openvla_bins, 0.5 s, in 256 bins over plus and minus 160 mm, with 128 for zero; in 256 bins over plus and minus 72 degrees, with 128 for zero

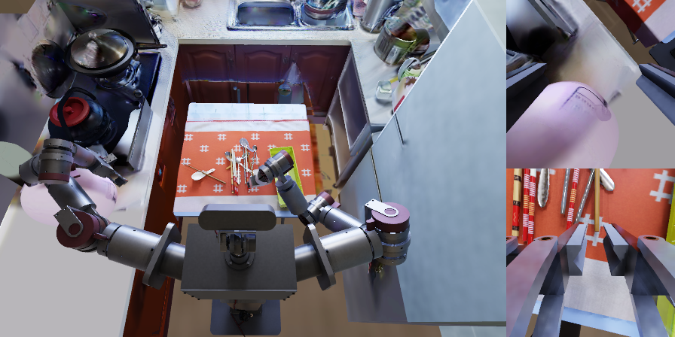R 14 76 1291, -9 17 98, 97 -20 12, 17. L -519 20 1068, -3 23 97, 72 68 -14, 82. Camera 1222, 1 -49 -87

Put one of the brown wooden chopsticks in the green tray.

126 115 138 129 128 129 51 128 128 128 128 128 128 254
